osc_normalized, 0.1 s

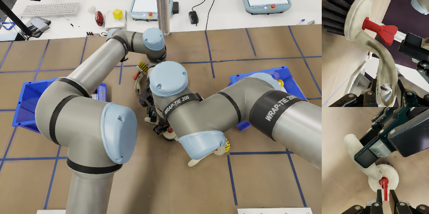R 404 -14 122, 0 0 -100, 69 -72 0, 14. L 431 52 116, -99 10 -9, -12 -40 91, 29. Camera 227 -10 687, 41 4 -91, -2 -100 -6

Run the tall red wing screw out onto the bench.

[0.000, 0.001, -0.030, 0.000, 0.000, 0.000, 0.68, 0.000, 0.000, -0.008, 0.000, 0.000, 0.000, 1.00]
